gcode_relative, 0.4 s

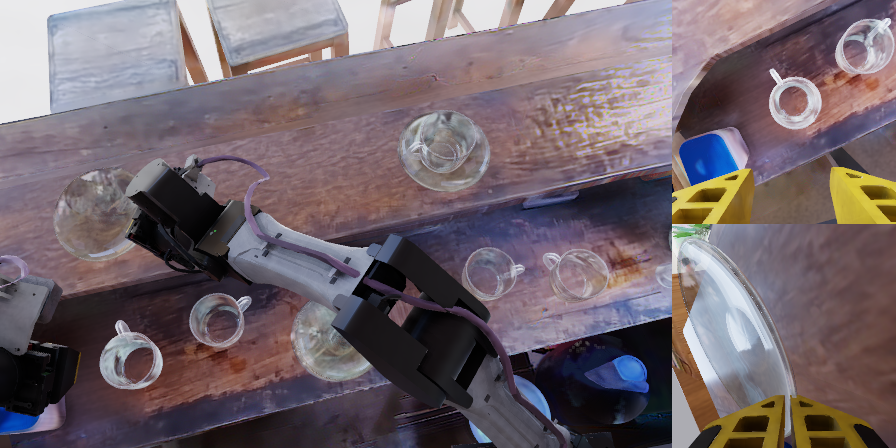R 356 264 185, 31 66 -68, -29 -61 -73, 2. L 172 339 280, 32 -9 -94, -26 -96 0, 39. Camera 50 17 940, 36 -3 -93, -8 -100 0

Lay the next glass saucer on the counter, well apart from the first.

T1 G91 G1 X-2.5 Y5.2 Z-13.9 A1.3 B3.9 C0.2 S0.0
T2 G91 G1 X0.0 Y0.0 Z0.0 A0.0 B0.0 C0.0 S40.1
